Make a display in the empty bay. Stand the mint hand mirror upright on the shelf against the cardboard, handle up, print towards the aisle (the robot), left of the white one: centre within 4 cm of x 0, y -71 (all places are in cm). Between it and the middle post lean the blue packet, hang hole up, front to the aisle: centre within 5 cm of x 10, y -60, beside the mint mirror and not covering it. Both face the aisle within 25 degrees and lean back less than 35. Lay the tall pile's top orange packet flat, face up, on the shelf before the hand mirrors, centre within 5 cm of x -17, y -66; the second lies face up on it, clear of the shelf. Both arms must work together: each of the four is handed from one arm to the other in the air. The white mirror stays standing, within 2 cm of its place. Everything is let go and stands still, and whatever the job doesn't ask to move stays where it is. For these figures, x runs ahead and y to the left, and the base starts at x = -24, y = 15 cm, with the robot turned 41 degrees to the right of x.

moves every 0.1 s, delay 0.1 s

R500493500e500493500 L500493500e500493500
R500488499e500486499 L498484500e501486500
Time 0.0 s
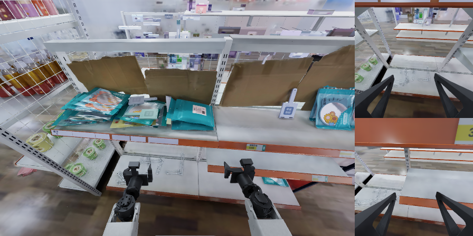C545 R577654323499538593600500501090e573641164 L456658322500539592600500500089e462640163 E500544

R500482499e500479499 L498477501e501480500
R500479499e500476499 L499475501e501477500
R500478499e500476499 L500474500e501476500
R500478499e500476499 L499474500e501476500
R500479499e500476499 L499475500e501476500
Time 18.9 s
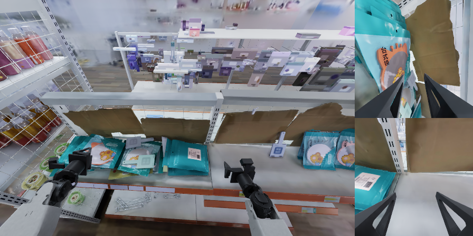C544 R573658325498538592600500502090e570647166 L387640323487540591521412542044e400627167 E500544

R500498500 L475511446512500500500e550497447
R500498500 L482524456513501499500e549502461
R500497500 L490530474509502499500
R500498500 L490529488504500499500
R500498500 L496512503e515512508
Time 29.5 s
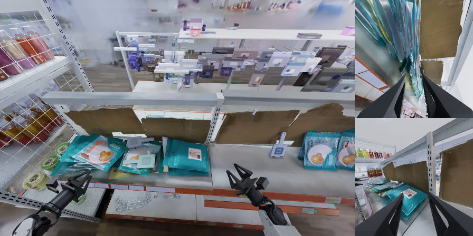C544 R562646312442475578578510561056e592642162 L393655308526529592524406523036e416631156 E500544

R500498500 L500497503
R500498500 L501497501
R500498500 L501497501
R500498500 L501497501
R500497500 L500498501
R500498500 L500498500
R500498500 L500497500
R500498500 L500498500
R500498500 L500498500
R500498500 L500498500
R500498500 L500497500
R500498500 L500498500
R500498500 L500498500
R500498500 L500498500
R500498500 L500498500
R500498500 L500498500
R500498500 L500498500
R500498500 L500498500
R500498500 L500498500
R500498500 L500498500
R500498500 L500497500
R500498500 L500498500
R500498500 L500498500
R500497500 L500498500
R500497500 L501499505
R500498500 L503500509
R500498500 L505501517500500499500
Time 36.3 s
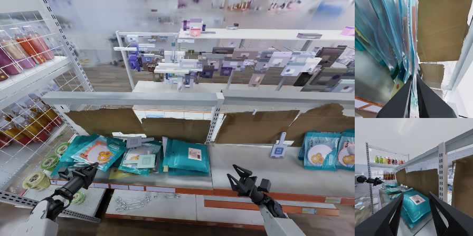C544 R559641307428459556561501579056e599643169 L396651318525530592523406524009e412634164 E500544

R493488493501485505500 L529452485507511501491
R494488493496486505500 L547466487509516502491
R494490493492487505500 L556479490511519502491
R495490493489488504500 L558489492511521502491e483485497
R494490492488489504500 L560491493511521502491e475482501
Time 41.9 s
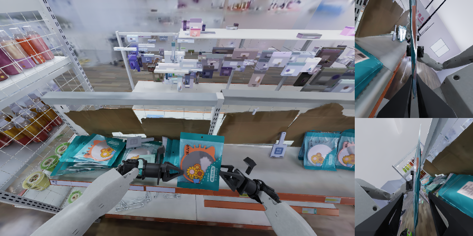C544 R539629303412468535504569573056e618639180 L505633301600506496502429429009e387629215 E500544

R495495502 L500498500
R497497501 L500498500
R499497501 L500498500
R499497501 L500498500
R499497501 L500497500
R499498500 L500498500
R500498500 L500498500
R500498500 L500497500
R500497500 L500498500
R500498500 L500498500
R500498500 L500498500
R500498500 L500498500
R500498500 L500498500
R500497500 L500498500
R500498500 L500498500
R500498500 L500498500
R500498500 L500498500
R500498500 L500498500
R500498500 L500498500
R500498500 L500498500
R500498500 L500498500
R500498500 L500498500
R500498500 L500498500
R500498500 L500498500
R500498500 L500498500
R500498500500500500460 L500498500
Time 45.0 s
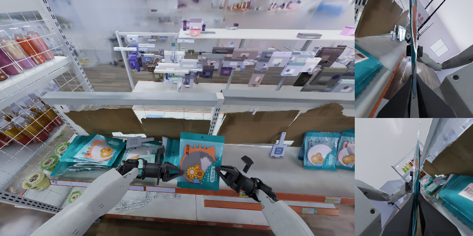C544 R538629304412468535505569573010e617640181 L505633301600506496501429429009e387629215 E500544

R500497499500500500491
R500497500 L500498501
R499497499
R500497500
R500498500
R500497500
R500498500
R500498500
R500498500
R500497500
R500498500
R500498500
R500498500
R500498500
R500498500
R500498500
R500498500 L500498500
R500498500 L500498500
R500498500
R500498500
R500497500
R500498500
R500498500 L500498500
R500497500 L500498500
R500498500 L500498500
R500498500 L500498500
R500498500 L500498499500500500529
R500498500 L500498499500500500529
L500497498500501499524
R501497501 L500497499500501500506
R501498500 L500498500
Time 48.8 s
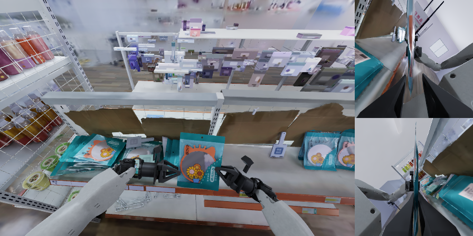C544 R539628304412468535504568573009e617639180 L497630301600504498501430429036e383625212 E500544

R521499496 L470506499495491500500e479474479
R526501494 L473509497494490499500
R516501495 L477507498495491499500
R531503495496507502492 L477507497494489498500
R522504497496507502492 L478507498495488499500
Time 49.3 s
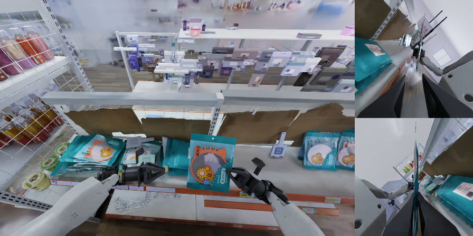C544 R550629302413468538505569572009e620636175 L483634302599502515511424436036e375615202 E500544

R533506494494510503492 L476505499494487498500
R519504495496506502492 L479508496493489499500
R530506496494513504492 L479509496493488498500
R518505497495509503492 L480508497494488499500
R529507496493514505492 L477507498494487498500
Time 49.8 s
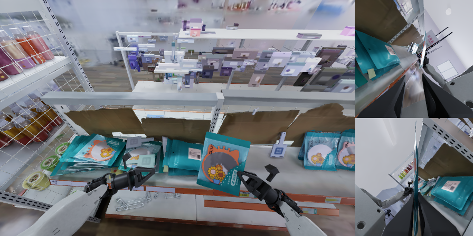C544 R565632301423468556514576564009e617633165 L471636304593502537523418447036e373609190 E500544

R516505496495509503492 L480507496494488498500
R529505497493514504492 L470509498492483497500
R535509496490518506492 L462512498490478496500
R546511496489523508492 L454514498488474495500e514490452
R544515493488523508492 L450516497487472495500e522494447
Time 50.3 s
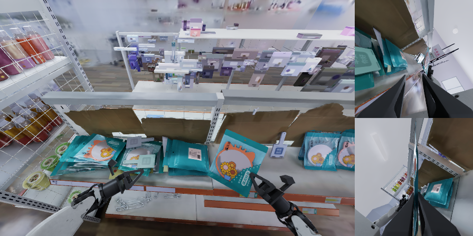C544 R581637301444472578523586546009e605631153 L457640305579504561532412464036e376606175 E500544

R543513494489523508492e447499475 L448517497486470495500e530500445
R543510495489522508492e444502482 L447517497487470495500e537506447
R548510496489524509492e443504488 L451515496488472494500
R549511495488525509492e444504492 L453513497489473495500
R548512494488525508492 L455511499490475495500e546518467
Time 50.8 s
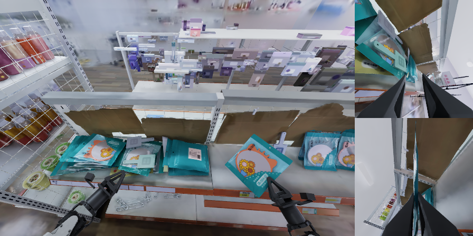C544 R603645299482486597523596518009e584632145 L432648305543515589534406499036e390609156 E500544

R547510494489524508492 L458510500490476496500e550524473
R545509495490523507492 L454511502491475495500e551528480
R544507497490523507492e469509512 L451512504492475495500e547528488
R541505499491521506492e476510515 L455516509494482496500e532525501
R538503499493519506492 L462518513498490498500
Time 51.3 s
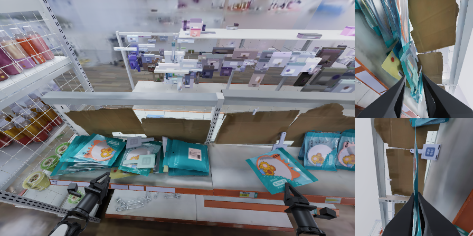C544 R627653296523508597511599489009e568635146 L413654306512526596524406523036e406618149 E500544

R533506500493516505492 L474517517499497499500
R531507501494515504492 L483512519e504516519
R524511506496512503492e510507513 L494503517e508516516
R520517510496510503492e517507513 L498499514
R512523514497505501492 L500498507
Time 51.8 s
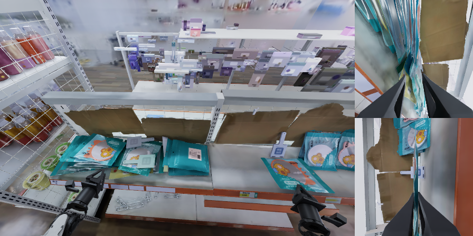C544 R640661296545522587497597477009e564640154 L405660314509526596523406524036e410626154 E500544

R509523517 L500498502
R504520517e515506513 Le510504500
R501519516e517503510 Le513506500
R503510511
R505505507 L500498501
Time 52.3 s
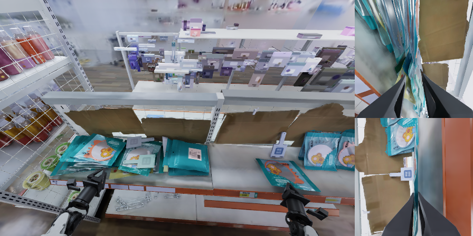C544 R642673302546523585496597476009e570643158 L406661314510527596522406524036e412629155 E500544

R502498505 L500498501
R502496503e507498500 L500498500
R502495502e507497499
R502495502
R501496501 L499498500
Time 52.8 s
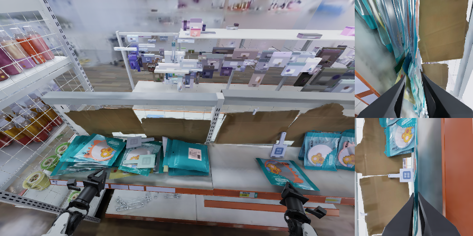C544 R642673304547522586497597476009e571644160 L406661314510527596523406524036e413629155 E500544

R501496500 L499498500
R501497500 L500498500
R501497501
R500497501
R500498500
R500498500 L500498500
R500498500 L500498500
R500498500 L500498500
R500498500 L500498500
R500498500 L500498500
R500498500
R500498500 L500498500
R500498500 L500498500
R500498500 L500498500
R500498500 L500498500
R500497500 L500498500
R500497500 L500498500
R500498500 L500498500
R500498500 L500498500
R500497500 L500497500
R500498501497500500537 L500498504
R500498501495500500537 L501499508
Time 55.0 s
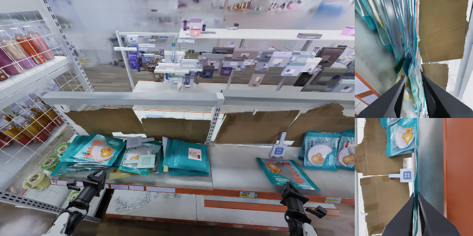C544 R643673304547523585497597475015e573644160 L405661314510527596523406524036e413630156 E500544

R500497502491500500530 L501500516
R500499503487500501509 L501500522501500500500
R500499504483500501500 L502500523e502512521
R501497505482500501500 L500498522e501510521
R500495506484500500500 L500498516
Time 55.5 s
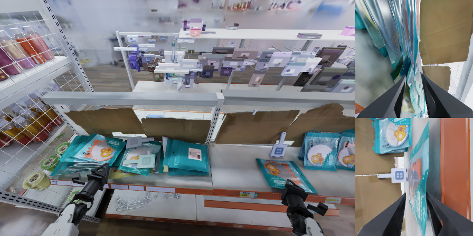C544 R643675304546545577495587452045e578644161 L405662323509526596523406524036e413634162 E500544

R500494506486500500500 L501498510
R497495498490500500500 L501498505
R496496492494500500500 L500498501
R494497483
R493502475
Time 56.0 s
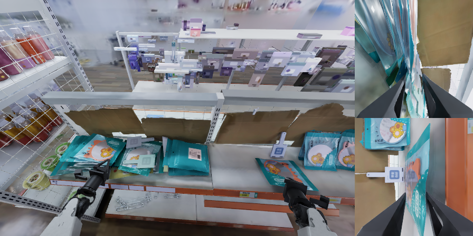C544 R642672303546555570497580440045e584643160 L406662326509526596523405523036e413636166 E500544

R491497472502499501500
R489492472505498502500
R488487471508498503500
R488482470510497504500e468479469
R489484473509497503500e468482474
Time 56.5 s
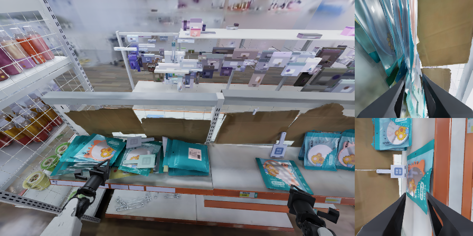C544 R637665293541545579499587451045e578636149 L406662326509526596523405523036e413636166 E500544

R491488476507498503500 L500498500
R492494484504499503500
R495496490502500502500 L500498501
R499498494 L500498500
R499499497
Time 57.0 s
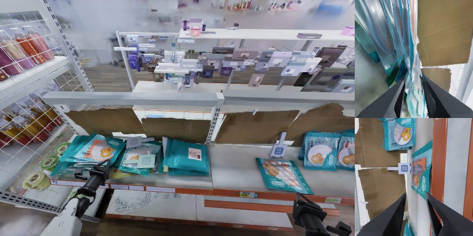C544 R634661286539539583498591458045e570631141 L406662326509526596523405523036e413636166 E500544

R500501498
L500497501
L500498500
L500498500
hold
L500498500
L500498500
R500498500 L500498500
R500498500 L500498500
R500498500 L500498500
L500498500
R500498500 L500498500
L500498500
R500498500 L500498500
R500498500 L500498500
R500498500 L500498500
R500498500 L500498500
R500498500 L500498500
R500498500 L500498500
R500498500 L500498500
R500498500 L500498500
R500497500 L500498500
R500498500
R498497501501499499511 L500498500500500500463
R496496501501497498511 L500498500500500499463
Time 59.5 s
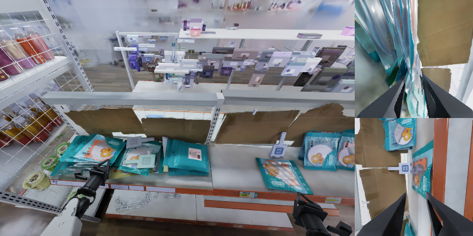C544 R634661286539539584498591458049e570631141 L406662326509526596523405523024e413636166 E500544

R492495503501495496507 L500498500500500500476
R489495504501493495500 L500498500500500500491
R482492508503489493500e501495497 L500497500500500500491
R479490509503487490500e502495497 L500498500500500500491
R476490510504485489500 L501493497
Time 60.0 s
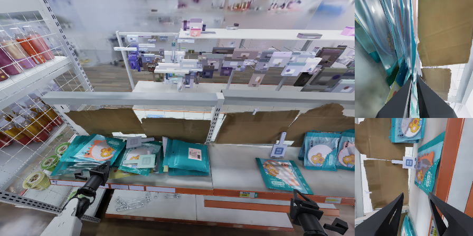C544 R628658289531531590513592463055e571629139 L406662326509526596523405523010e413635165 E500544

R472491511504483488500 L501489494
R472489512504482486500e512495498 L502479484
R472488512504482486500e508498501 L503468477
R471488512504482488500 L513459472503505500491
R470489512505482488500 L525458470505509501491
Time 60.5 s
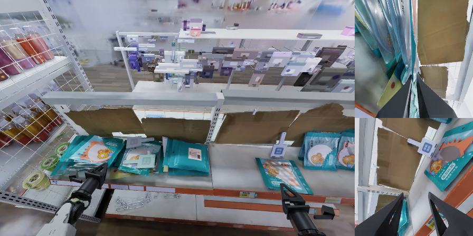C544 R613653294508519598541589479055e577628139 L407653318510527596524406524010e413631159 E500544

R469488512505481488500e517500505 L540470474507516502491
R469487511505481489500e513502507 L548480480509521503491e502488485
R468486510507481491500 L552489486509524504491e500494496
R466486510508480492500 L553490490510524503491
R466487508507479493500e525502511 L554491490511524503491
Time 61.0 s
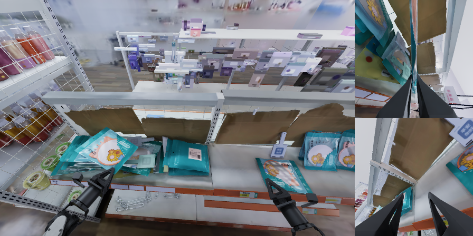C544 R596648299477509597559581506055e585629141 L430645308542514590532405501010e410625152 E500544

R467485507507479495500e521504514 L552492491511524504491
R465484506508479498500 L551491491511524504491e481498519
R464486503508479500500 L551489492511524504491e480501524
R465486502508478501500 L552489492511524504491
R466485501508479503500e521507522 L552489493511525504491
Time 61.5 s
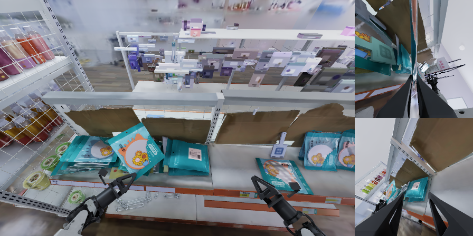C544 R579641300444496583552576538055e597631148 L457644302575505566532410471010e402625161 E500544

R466486500507480505500e516509523 L551489492511525504491
R467486500507481506500 L550488494512525504491
R469488499506481506500 L547487494512523503491
R485492500503489502500 L529489499508515502491
R487491501504490502500 L525488500507513502491
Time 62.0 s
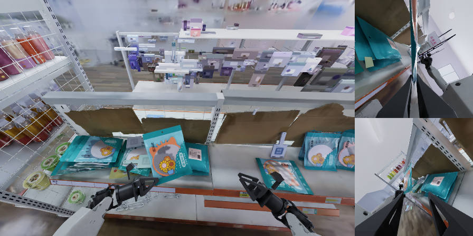C544 R563635299422482561530575560055e605635157 L482643297595503532521418447010e392626178 E500544

R489494499502493502500 L517490500506509501491
R484495499503491503500e504504514 L528492496507513501491
R483492500504490503500e505505517 L533490495507516501491
R482491500504489503500 L534489496508517502491e495504543
R484492500503490503500 L530487499508515501491e496503542
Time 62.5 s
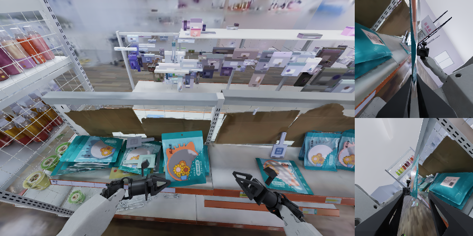C544 R555633298416474547515573567055e608637164 L495643293599505510510423437010e390629191 E500544

R488494500503492502500 L522488500507511501491
R491495500503494501500 L516489503506508501491
R493496500502496501500 L511491502504506500491
R496497500501497500500 L509492500502505499491
R498499500 L504494500
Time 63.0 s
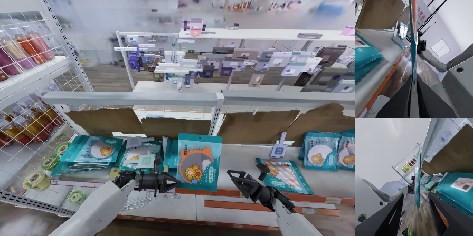C544 R551631298413469538506570571055e611639169 L503642293600507497503428430010e390631203 E500544

L502493501e497496505
L501494500e497495503
L500493501
L500494500
R499498500 L500493500
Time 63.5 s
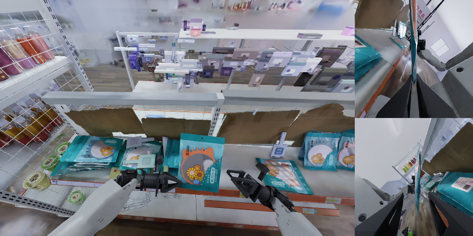C544 R551631298412470537506570571055e611639170 L503641293600506496502429430010e390631205 E500544

R500498500 L501494500
R500498500 L501495499
R500498500 L500496500
L500496500
R500498500 L500497500
R500498500 L500498500
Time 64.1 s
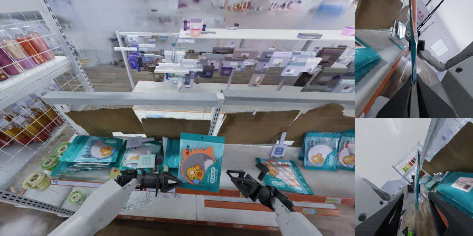C544 R551631298412470537506570571055e611639171 L503641293600505496501429430010e390631205 E500544

R500498500
R500498500 L500498500
R500498500 L500498500
R500498500
R500498500
R500498500
R500498500
R500498500
R500498500
R500498500
R500498500
R500498500
R500498500 L500498500
R495497502
R490496503501500500500
R481493507502501500500 L500498500
R475491510 L500498500
R474488511502501501500
R477486510 L500498500
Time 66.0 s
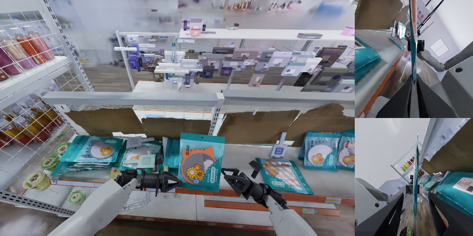C544 R542630301412471537507570571055e609641173 L503641293600505496501429430010e390631205 E500544

R485489508 L500498500
R490491505
R495494502 L500498500
R498496501 L500498500
R499496500 L500498500
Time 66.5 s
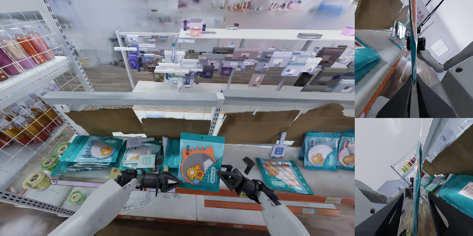C544 R538628303412470537507569572055e605644176 L503641293600505496501429430010e390631205 E500544

R499496500 L500498500
R499496500 L500498500
R499496500 L500498500
R500496500 L500498500
R500497500 L500498500
R500497500 L500498500
R500498501 L500498500
R500498500 L500498500
R500498500 L500498500
L500498500
L500498500
L500498500
L500498500
R500498500 L500498500
R500498500 L500498500
R500498500 L500498500
R500498500 L500498500
R500498500 L500498500
R500498500 L500498500
R500498500 L500498500
R500498500 L500498500
R500498500 L500498500
R500498500500500500460 L500498500
R500498500500500500460 L500498500
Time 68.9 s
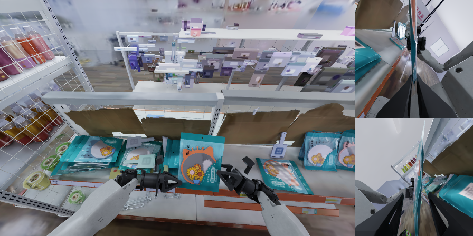C544 R538628303412470537507569572042e605644176 L503641293600505496501429430010e390631205 E500544

R500498500500500500460 L500498500
R500497500500499500479 L500498500
R500497499501499500491
R500497499501500500491
R500498499501500500491
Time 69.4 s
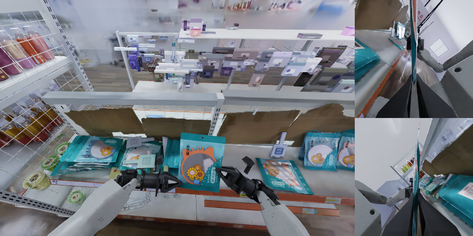C544 R538628303412470537507569572010e605644176 L504640293600505495500429430010e390631205 E500544

R500498500
R500497500
R500498500
R500498500
R500498500
R500498500
R500498500
R500498500
R500498500 L500498500
R500498500
R500498500
R500498500
R500498500 L500498500
R500498500 L500498500
R500498500 L500498500
R500498500 L500498500
R499498500 L500498500
R500498500 L500498500
R500498500 L500498500
R500498500 L500498500
R500498500 L500498500
R500498500 L500498500
R500498500 L500498500
R500498500 L500498500
R500498500 L500498500
R500498500 L500498500500500500536
R500498500 L500498500500500500536
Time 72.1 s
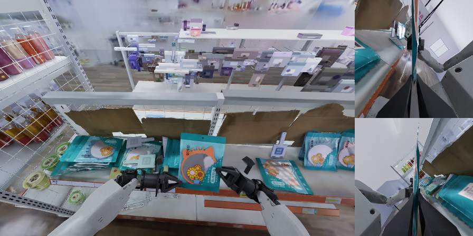C544 R538628303412470536506568573009e605644176 L504641293600506497502429430015e390631205 E500544

R500498501 L500497499500500499529
R501495500 L500497499501500500509
R501496500 L500498499
R501497500 L500498499
R500497500 L500497500
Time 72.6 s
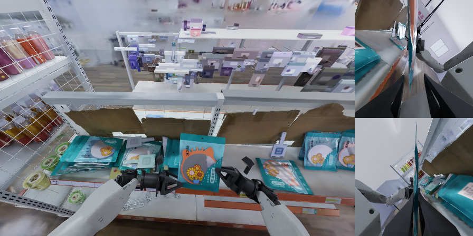C544 R538628303412470537507568573009e605644176 L504640293600505496501429430043e389630204 E500544

R500498500 L494497500
R500498500 L488497500
R506498499 L472498503499499500500
R512498497 L460499504498497500500
R528498494499501500492 L452503512495489501500
R540501492498502500492 L450509519492482501500e481474475
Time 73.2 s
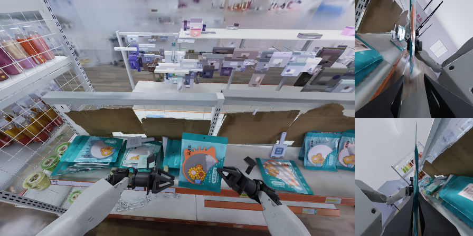C544 R542627302413469537506568573009e606643174 L490637296600504502504429430043e384625201 E500544

R551506492494509503492 L452511522489478500500e488480470
R531507494495508502492 L471510512492486500500
R532510494493511503492 L472510512492485500500
R537511495490517506492 L463507521491480499500
R552510497488524508492 L451507527489474498500
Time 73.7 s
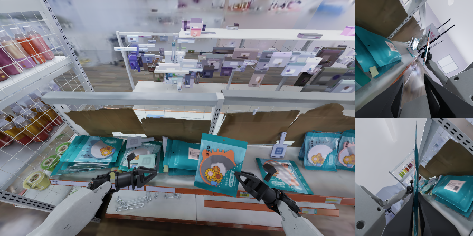C544 R564630301422470555516576564009e604638163 L471640308594505534524420446043e381620190 E500544

R548516494487524509492 L454511524488475498500
R544515494487524510492e444495469 L455512524488475498500
R546512496488525509492e440498476 L455510524488475498500e514504479
R551510497488526509492e438499483 L453508526489474498500e515506484
R553513495487527510492e439498487 L452507527489474499500
